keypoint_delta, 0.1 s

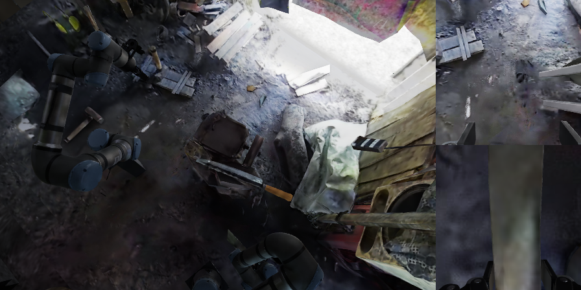R 235 1785 -201, -11 99 2, 69 6 72, 53. L -362 1101 704, 25 96 14, 74 -9 -66, 87. Camera 1946, 0 95 31, 100 0 0

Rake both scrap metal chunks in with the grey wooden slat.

R470439541491493537432493481 L508510500493501481480510464
